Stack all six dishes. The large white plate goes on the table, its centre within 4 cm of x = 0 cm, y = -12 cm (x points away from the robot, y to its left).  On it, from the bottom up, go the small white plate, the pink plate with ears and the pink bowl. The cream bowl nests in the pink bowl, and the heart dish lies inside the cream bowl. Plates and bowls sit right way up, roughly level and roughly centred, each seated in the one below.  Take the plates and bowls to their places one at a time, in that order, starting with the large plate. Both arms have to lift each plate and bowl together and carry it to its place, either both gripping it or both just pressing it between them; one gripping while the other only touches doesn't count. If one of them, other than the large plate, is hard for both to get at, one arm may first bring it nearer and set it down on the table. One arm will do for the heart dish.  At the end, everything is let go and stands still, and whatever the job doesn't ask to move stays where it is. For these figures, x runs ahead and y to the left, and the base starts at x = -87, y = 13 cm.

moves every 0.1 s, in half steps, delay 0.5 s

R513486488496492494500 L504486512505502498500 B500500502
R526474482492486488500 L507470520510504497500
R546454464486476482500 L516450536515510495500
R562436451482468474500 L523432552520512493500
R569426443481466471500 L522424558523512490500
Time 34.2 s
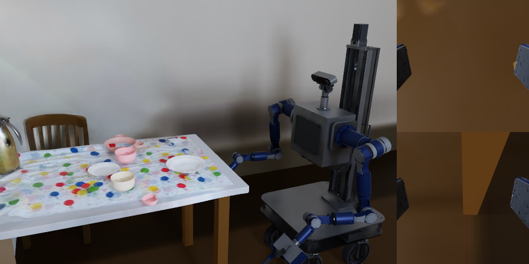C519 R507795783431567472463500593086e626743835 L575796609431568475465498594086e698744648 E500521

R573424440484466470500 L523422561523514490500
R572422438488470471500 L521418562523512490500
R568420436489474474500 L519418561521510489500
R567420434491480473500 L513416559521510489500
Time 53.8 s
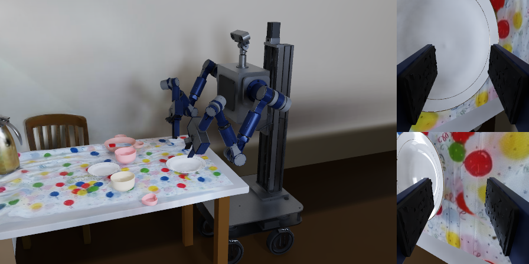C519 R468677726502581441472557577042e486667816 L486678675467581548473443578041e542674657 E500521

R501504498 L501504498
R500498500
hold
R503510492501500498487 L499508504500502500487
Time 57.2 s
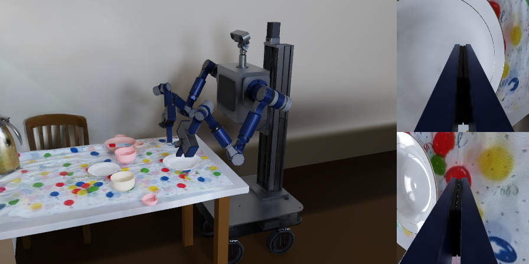C519 R457684732505581442472557577000e483669821 L471684690467581548473443577000e541676664 E500521

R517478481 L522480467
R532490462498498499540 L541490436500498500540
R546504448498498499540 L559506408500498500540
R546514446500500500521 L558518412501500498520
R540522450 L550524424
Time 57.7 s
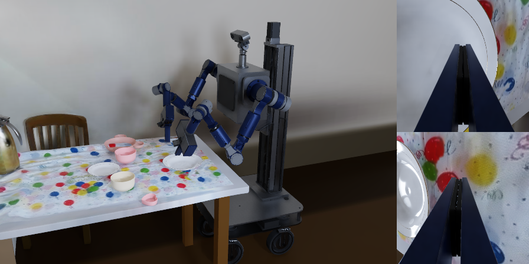C519 R456684733504581442473557578000e482669822 L471684690467581549473443577000e540676664 E500521

R527526465 L531526454
R514526477 L514528479
R505514491 L505516491
L503504499
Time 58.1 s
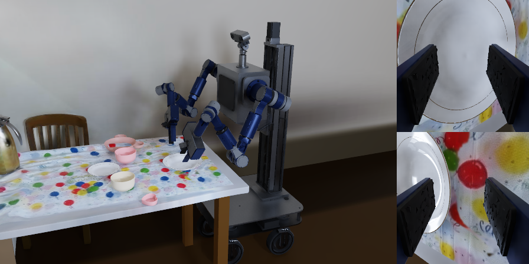C519 R464682725505581441472558577040e485668817 L480683675466581549473442577039e545676657 E500521

hold
hold
R498518487499500502488 L491512507500498500488
R496536475499500502488 L482526515499498502488
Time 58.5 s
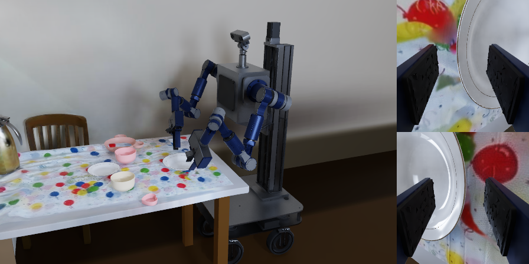C519 R469688718505581441472558577040e489668814 L487688667467581549473442577039e552678653 E500521

R499534478 L483528517
R500526481 L488526515
R501514490500500500472 L495514509500500500472
R501502498500500500472 L499504502500500500472
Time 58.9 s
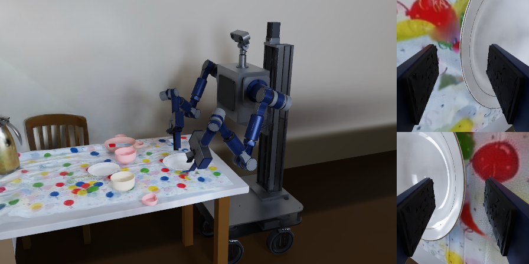C519 R469689717505581441472558577036e490669814 L486689666467581548472443577034e553678653 E500521

R499500502499500502492 L501500498500500500493
R500500500499498502492 L500500500500500500493
R500502500499498502492 L500500500500500500493
hold
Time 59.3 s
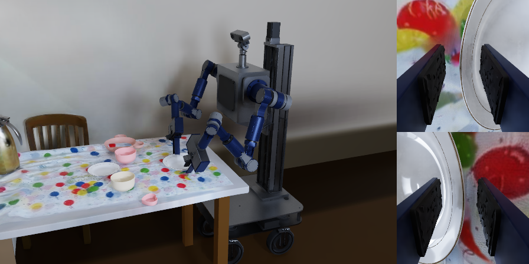C519 R469694712504580441472558577019e491669814 L483694669466581548472442577017e554681656 E500521

hold
hold
hold
R499482502 L499484502
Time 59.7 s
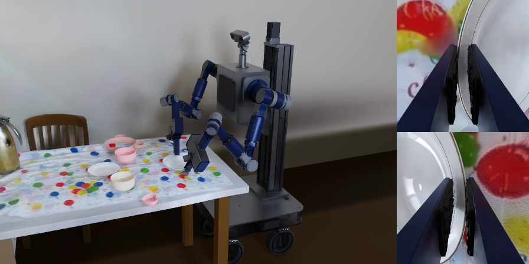C519 R469694712504580440474559577009e492669814 L483694670465580548473442577007e554681656 E500521

R499464504 L499466504
R484456528 L482454528
R468452550 L468450550
R456468570 L457466568
R449482584 L448480581
R445494589 L447490585
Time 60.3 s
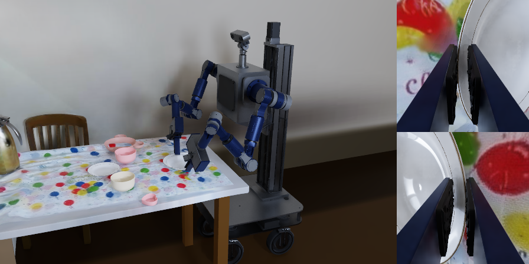C519 R469693713504580440474559577009e491669814 L483693670466581549472442577007e553680657 E500521

R446500587 L447494585
R447506585 L449504586
R447514585 L447510583
R456524571 L459522568
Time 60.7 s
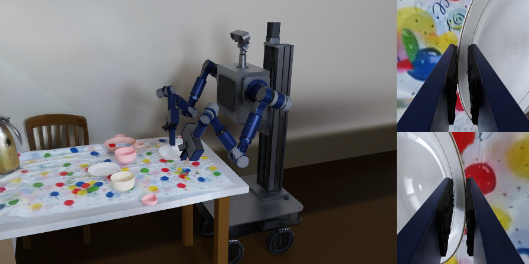C519 R463685722504580440473558577009e486668816 L477685680466581548472442577007e545677659 E500521

R465532558 L466530554
R479534535e509514522 L480532533
R490534516e514514509 L493532514
R498528506 L498526506
